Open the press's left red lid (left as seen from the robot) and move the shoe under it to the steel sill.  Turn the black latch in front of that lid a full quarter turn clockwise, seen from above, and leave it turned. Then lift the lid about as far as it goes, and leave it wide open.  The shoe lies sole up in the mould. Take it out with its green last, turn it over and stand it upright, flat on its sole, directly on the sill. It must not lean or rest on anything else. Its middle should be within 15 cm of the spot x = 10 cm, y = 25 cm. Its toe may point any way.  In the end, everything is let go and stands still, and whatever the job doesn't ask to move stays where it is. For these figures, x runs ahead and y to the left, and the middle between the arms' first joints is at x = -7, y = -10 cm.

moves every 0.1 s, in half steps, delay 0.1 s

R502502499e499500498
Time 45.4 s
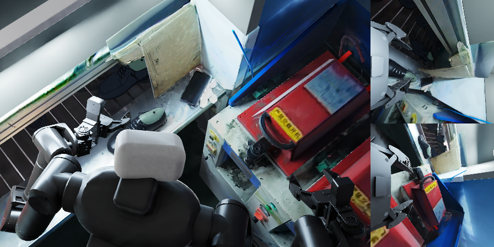C568 R595787329485558580599502517092e561798239 L442821397532558575592501460092e380805290

R507508501497500495500e497498495
R513516500493498488500e496496488
R518524500491496480500e493492483
R523528501490496476500e491490478
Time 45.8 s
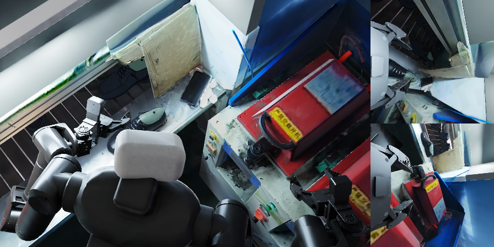C568 R598789329490562578598493518092e560797237 L442821397532558575592501460092e380805290

R524532503489494474500e490486473
R525532505490490469500e489484470
R523534506491488466500e487482466
R517534511491486466500e486478465
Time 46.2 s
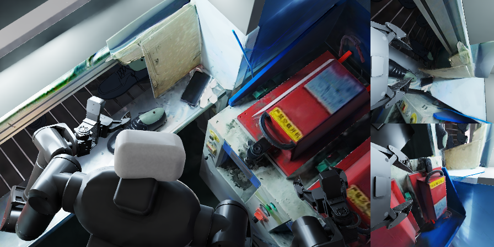C568 R603794331501567574592471525092e558794231 L442821397532558575592501460092e380805290

R510532515493482465500e487474464
R501528520495480464500e487472464
R491528521498478467500e487470462
R476526527501474468500e485468463
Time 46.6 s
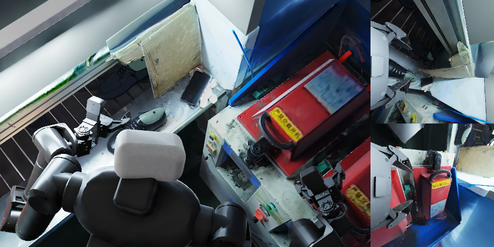C568 R604798336509567574576447539092e555789224 L442821397532558575592501460092e380805290

R466526525501472472500e486466465
R451522524506470477500e487466466
R441518522508470480500e487464466
R431518516509472484500e486464469
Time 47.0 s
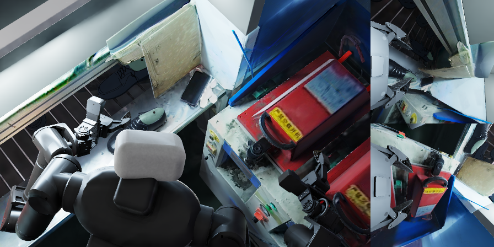C568 R595801342505561579554432549092e553783217 L442821397532558575592501460092e380805290

R425514513512470489500e487466471
R424514506511472494500e490466476
R427510503510476497500e491468480
R427506498510478497500e492472481
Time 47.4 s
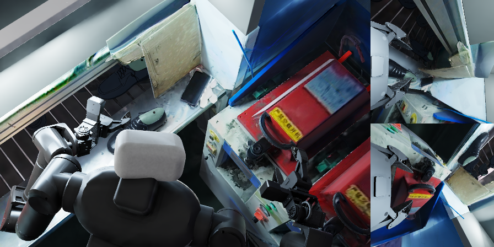C568 R579802345492553585538423551092e550776212 L442821397532558575592501460092e380805290

R435504494509480500500e492474484
R448504491507484501500e493480488
R465502494505490502500e495486491
R479502495e497490495
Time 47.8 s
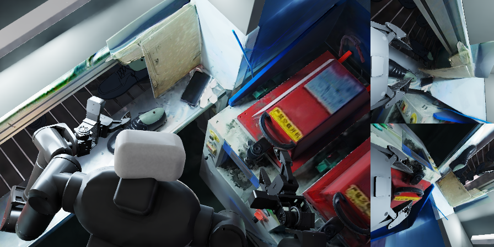C568 R567801345482547586531419550092e549772209 L442821397532558575592501460092e380805290

R492504498e499496498
R497502499
hold
hold
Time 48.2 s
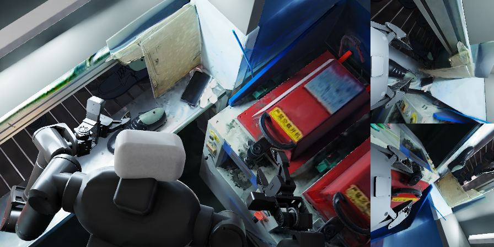C568 R567802344481547586531420551092e549771209 L442821397532558575592501460092e380805290

hold
R502512504500498500474
R505522509500498500474
R506528511500500500478
R503522510500500500490
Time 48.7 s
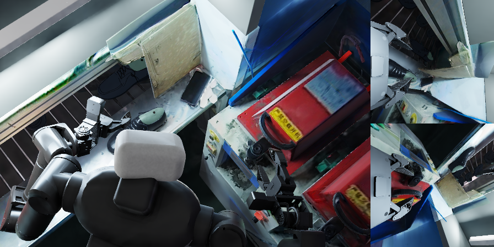C568 R568805345481547586531420551068e551772210 L442821397532558575592501460092e380805290

R501522511
R504524512
R504526512
R503522510
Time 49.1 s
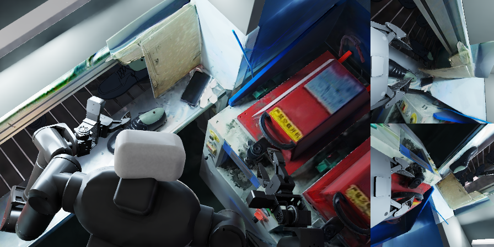C568 R568810347481547586531420551067e553774211 L442821397532558575592501460092e380805290

R503522510
R504524512
R504526512
R503522510
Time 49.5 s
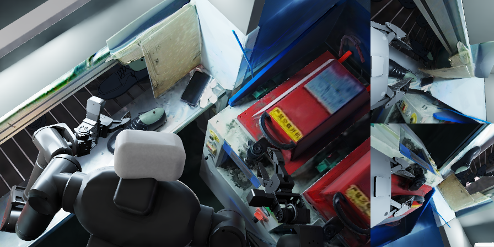C568 R569815349481547586531420551067e555776213 L442821397532558575592501460092e380805290

R498510510
R495498512
R490496510
R484498508
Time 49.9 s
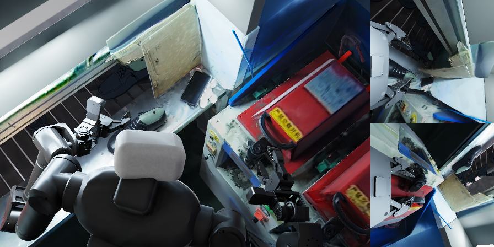C568 R569816351481547586531420551067e556777214 L442821397532558575592501460092e380805290

R480498506
R479498502
R477500503
R472500506
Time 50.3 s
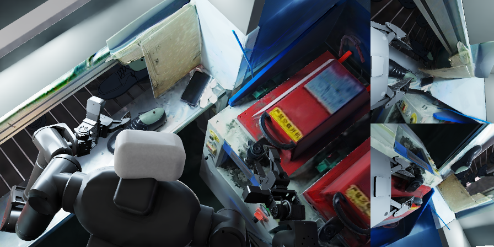C568 R566817352482548586531420551067e555778214 L442821397532558575592501460092e380805290

R468496512
R468494517
R474494523
R476494527
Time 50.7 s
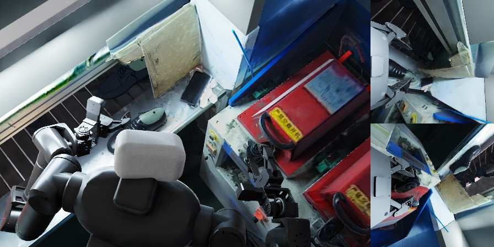C568 R561817354481548586531420551067e554779215 L442821397532558575592501460092e380805290

R485494519
R491494521
R491496525
R494496528
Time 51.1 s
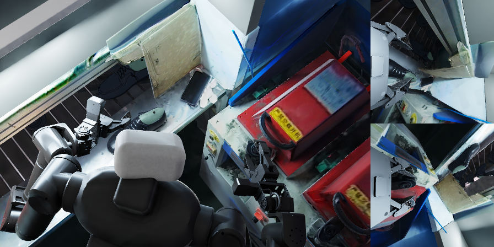C568 R558817358481548586531420551067e556782218 L442821397532558575592501460092e380805290

R498496526
R503496523
R508496523
R506468499
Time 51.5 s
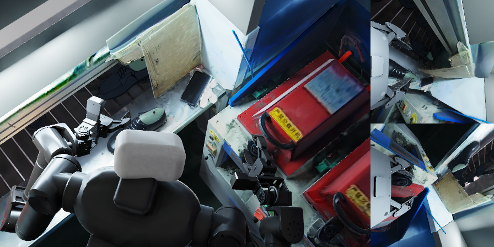C568 R557816363480547586531420552067e558784220 L442821397532558575592501460092e380805290

R504440473
R536424461
R566426458
R556458477
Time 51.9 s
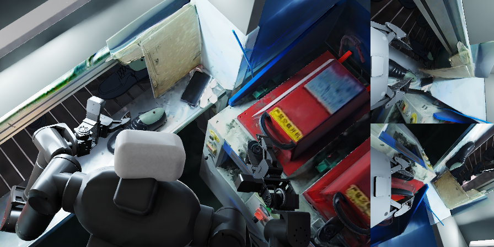C568 R563802356479547586531420551067e557781218 L442821397532558575592501460092e380805290

R526488493
hold
hold
hold
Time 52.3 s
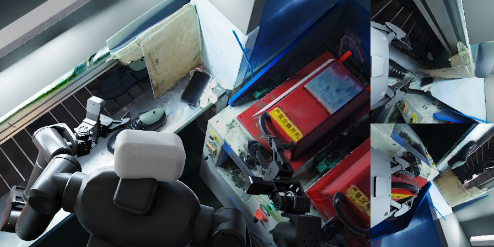C568 R566801355481547586531420551067e559778217 L442821397532558575592501460092e380805290

hold
R509508500e512488498
R528522501e541460496
R552540504497500499500e575426501
R567550507e593408514
R567548512e595408529
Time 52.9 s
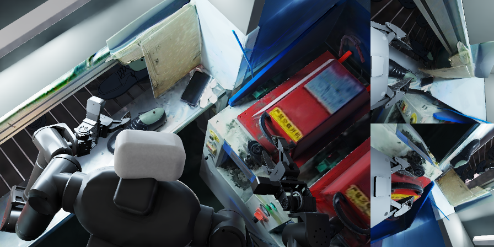C568 R575806357481546587531419550067e569768218 L442821397532558575592501460092e380805290

R555540514e579424537
R533526512e550452530
R512514505e521480514
hold
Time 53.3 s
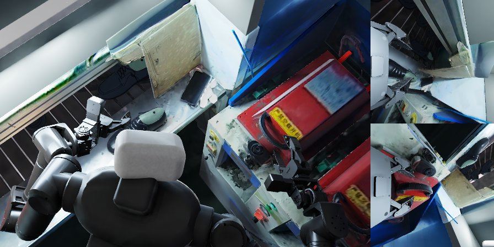C568 R583812359481548586531420551067e580757222 L442821397532558575592501460092e380805290

hold
hold
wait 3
R499500498503500501460
R498500501503500501460
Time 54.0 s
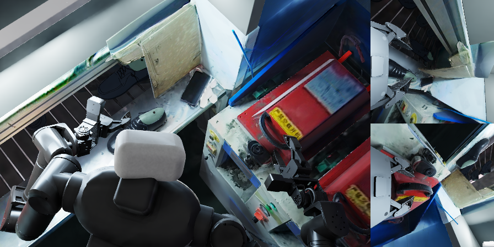C568 R582811360481547586531419551059e581756223 L442821397532558575592501460092e380805290

R503502501500500500460
R503500501499500498460
R501500502500500500472
R500500500500500500475
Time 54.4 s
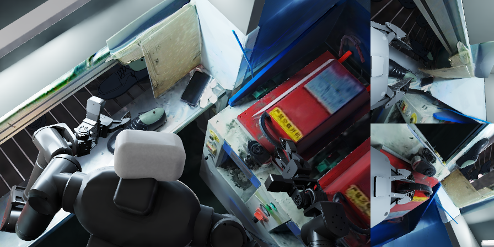C568 R583812360481547586531419551026e581756223 L442821397532558575592501460092e380805290

R500500500500500500475
R500500500500500500475
R495480512506500499490
R492458520513498500490
R493450517511498503490
R495440516509498504490
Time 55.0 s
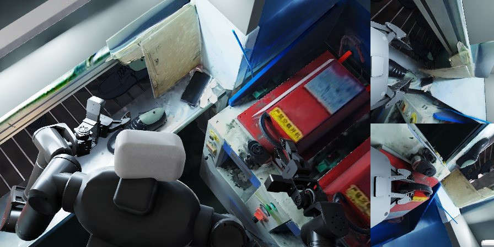C568 R583811360480547586532420551026e581756223 L442821397532558575592501460092e380805290

R497430520508498502490
R498428522506498503490
R499422523507498505490
R501418527509498504490
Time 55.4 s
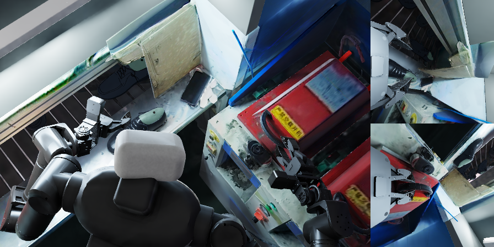C568 R583806360478550584535424554026e581756223 L442821397532558575592501460092e380805290

R503410528509500504490
R505404531507500505490
R509396534507500505490
R513392536509500504490
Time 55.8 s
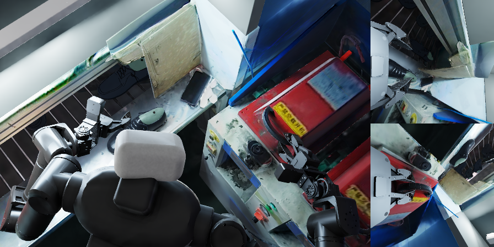C568 R583799360475554580541431559026e583755224 L442821397532558575592501460092e380805290

R515382537512500505490
R521376539512500505490
R528368540512502505490
R532366539511504503490
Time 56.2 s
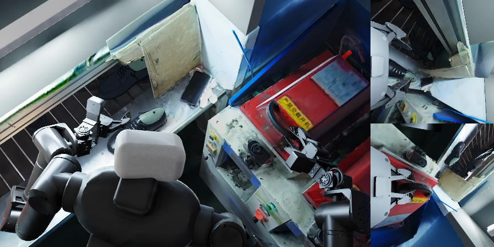C568 R585788362469557576546439564026e586753228 L442821397532558575592501460092e380805290

R538364541509504504490
R540364542510504506490
R546362544508504507490
R550364544506506508490
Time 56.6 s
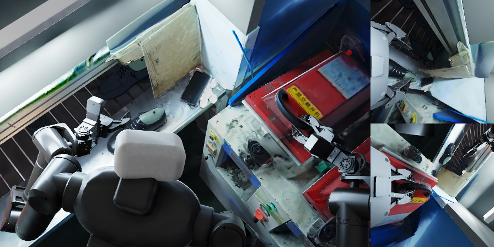C568 R589771365463559572551448569026e592750237 L442821397532558575592501460092e380805290

R556366545506506508490
R558370546506506508490
R561374547505508509490
R563380546503508510490
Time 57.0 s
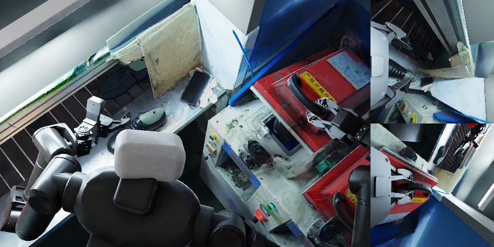C568 R596754370457560567556459572026e599743250 L442821397532558575592501460092e380805290

R564386548504508512490
R566390547502508512490
R564400548501510511490
R561410547501510511490
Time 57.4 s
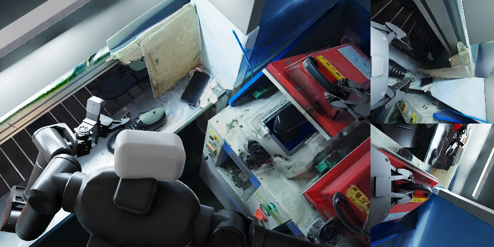C568 R605739377450560563560471575026e603734266 L442821397532558575592501460092e380805290

R554424542500508509490
R549434537502508508490
R540448533503506505490
R533458528504506503490
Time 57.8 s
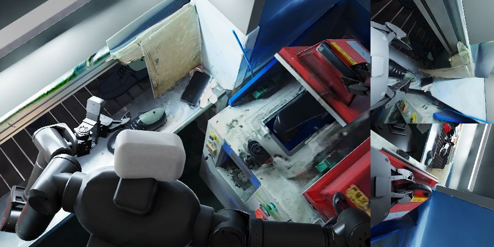C568 R612730382446559560562480576026e602727279 L442821397532558575592501460092e380805290

R522470520506506499490
R516478514508506498490
R514482513507506496490
R512484514507506496490
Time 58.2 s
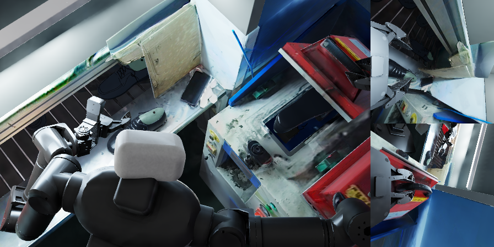C568 R613728384446559560562481576026e602725283 L442821397532558575592501460092e380805290

R500500500500500500490
hold
R500498500
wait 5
R500498500500500500540
R500498500500500500540
R500500500500500500540
R500500500500500500540
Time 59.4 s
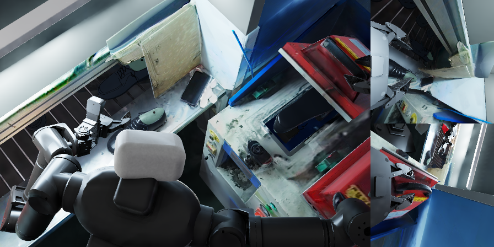C568 R613728384446559560563480575061e602725283 L442821397532558575592501460092e380805290

R499500498500500500531
R499500498500500500521
R499500498500500500510
hold
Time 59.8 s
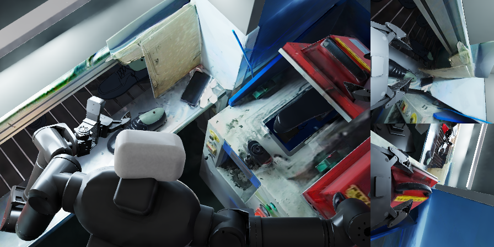C568 R613728384446559560563480575092e602725282 L442821397532558575592501460092e380805290

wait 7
R501500502e500500500
R498498505504500500500e501502497
R494496510507502501500e502506490
R490494512510502502500e503510485
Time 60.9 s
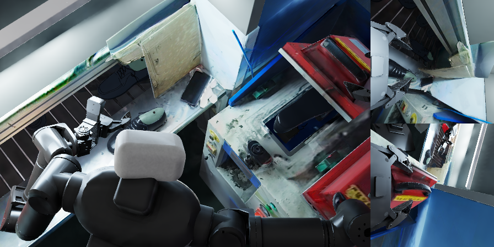C568 R613727385446557563563478574093e602725281 L442821397532558575592501460092e380805290

R488492516514502501500e505512479
R485490519517504502500e504516473
R481488519518506504500e504518469
R474484519522506507500e504520464
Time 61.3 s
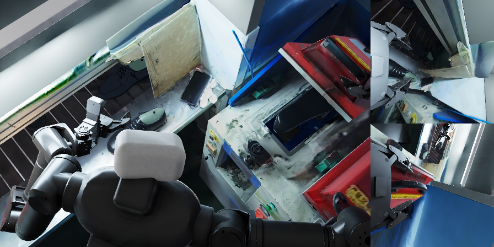C568 R610724389448547571567470568093e603728276 L442821397532558575592501460092e380805290

R470480516523508508500e503522460
R469478514524510510500e502524456
R465474512524510512500e499526455
R463476506523510517500e498528454
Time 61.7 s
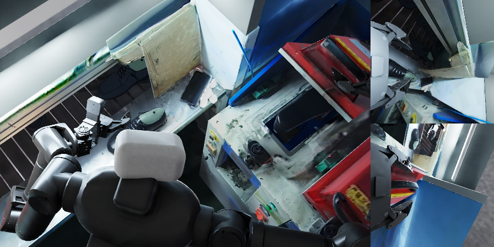C568 R604717392451528583574464556093e603733267 L442821397532558575592501460092e380805290

R461476503522512520500e495528453
R462476497520514521500e493530449
R462480493518514525500e491530448
R464482487517516527500e488532448
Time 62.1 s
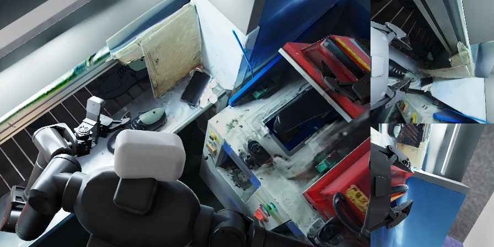C568 R597711392458506591586470542093e601739257 L442821397532558575592501460092e380805290

R467488484515518528500e485532447
R466494479511518530500e482532449
R470504477506518533500e481532451
R471512475503518532500e477530453
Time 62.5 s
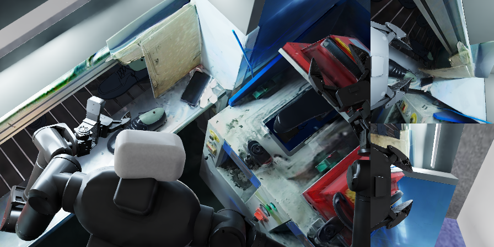C568 R592709389473490596596488526093e598746246 L442821397532558575592501460092e380805290

R472516472502518533500e476530454
R474528473497518533500e475528457
R476538472494518531500e474526459
R473542471493518529500e472524460
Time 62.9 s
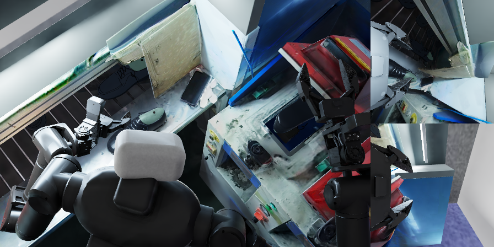C568 R588713383491486599599511511093e593751237 L442821397532558575592501460092e380805290

R472546469490516528500e472524465
R471552470489514526500e473522467
R473550471490514524500e475520470
R473550474487512523500e478516475
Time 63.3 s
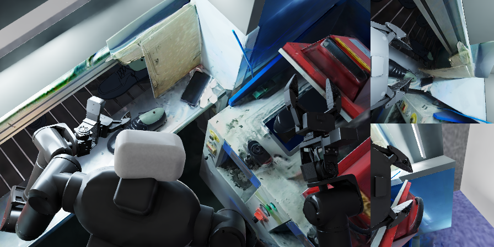C568 R583723376505493600595531497093e588756231 L442821397532558575592501460092e380805290

R474546477487508518500e480514479
R477540478490508515500e482512483
R482534483492506511500e485510485
R483524489493504508500e490506490
